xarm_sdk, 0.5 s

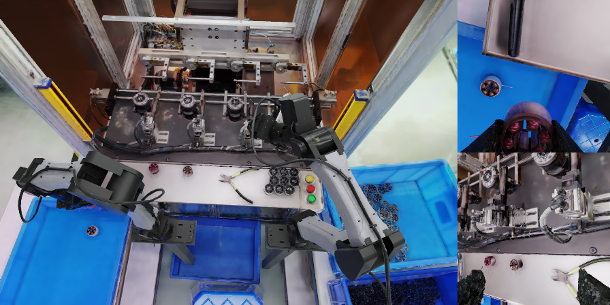R 245 -69 389, 53 47 -70, -3 -82 -57, 68. L 68 464 195, 8 -7 -99, 22 -97 9, 35. Camera -196 6 1076, 47 1 -88, 4 -100 1
right.set_servo_cartesian([245.2, -69.4, 389.0, -140.8, -24.9, -21.2])
right.set_gripper_position(615)
left.set_servo_cartesian([67.8, 463.5, 194.5, 174.8, -3.7, 13.4])
left.set_gripper_position(314)

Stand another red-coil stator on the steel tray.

right.set_servo_cartesian([237.0, -36.3, 396.0, -123.9, -20.8, -27.5])
right.set_gripper_position(611)
left.set_servo_cartesian([98.4, 390.5, 215.5, 169.6, 2.3, 27.2])
left.set_gripper_position(212)
